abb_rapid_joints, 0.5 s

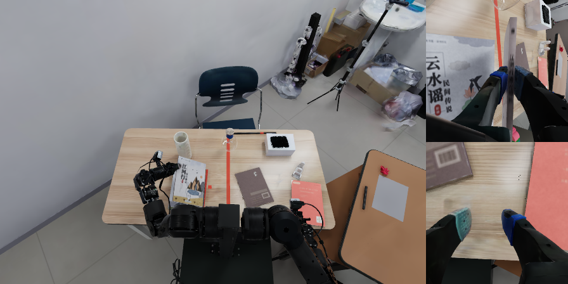R joints -54 35 14 101 41 9 -12, 150 -280 72, 64 9 -76, 2 -100 -10, 30. L joints -10 -33 -24 76 -85 -17 84, 320 240 205, 55 -68 -48, -11 -63 77, 4. Camera -174 41 1218, 53 3 -85, 3 -100 -2
T_ROB_R: MoveAbsJ [-53.7,34.9,14.3,100.7,40.5,8.7,-12.4], vmax, fine, tool0;
T_ROB_R: g_MoveTo 30.3;
T_ROB_L: MoveAbsJ [-9.6,-32.9,-23.6,75.6,-84.9,-17.0,83.7], vmax, fine, tool0;
T_ROB_L: g_MoveTo 3.9;

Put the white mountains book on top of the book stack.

T_ROB_R: MoveAbsJ [-53.9,35.0,14.9,101.0,40.6,9.0,-11.8], vmax, fine, tool0;
T_ROB_R: g_MoveTo 30.0;
T_ROB_L: MoveAbsJ [-9.6,-32.1,-21.6,67.4,-77.4,-27.2,76.5], vmax, fine, tool0;
T_ROB_L: g_MoveTo 1.5;
